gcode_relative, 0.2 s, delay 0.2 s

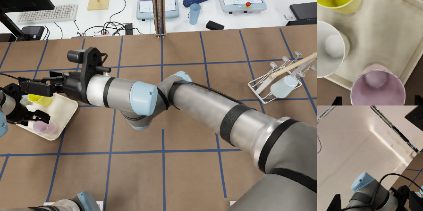R 441 317 431, 26 97 0, 68 -18 -71, 88. L 434 536 102, 0 0 -100, 9 -100 0, 88. Camera 181 -22 795, 42 4 -91, -2 -100 -5

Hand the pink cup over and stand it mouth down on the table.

T2 G91 G1 X0.1 Y-0.1 Z-7.5
